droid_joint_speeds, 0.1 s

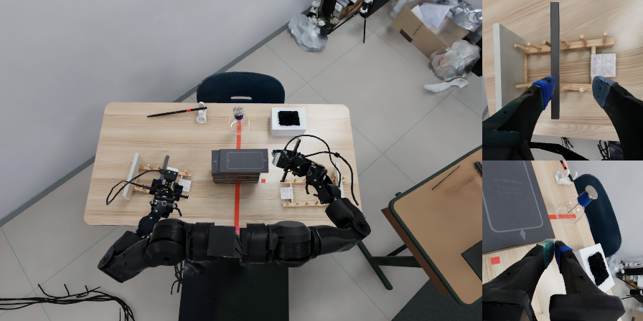R joints 22 64 -42 92 14 27 8, 343 -144 223, 58 66 -49, 80 -33 50, 0. L joints 28 -54 8 120 -25 22 47, 237 265 153, 61 18 -77, -16 -93 -34, 43. Camera -37 -37 1210, 33 1 -94, 1 -100 -1

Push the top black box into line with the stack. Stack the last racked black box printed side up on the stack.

[0.02, 0.00, 0.03, 0.05, 0.16, 0.06, -0.20, 1.00, 0.00, -0.09, -0.18, -0.15, -0.32, -0.23, -0.01, 0.54]
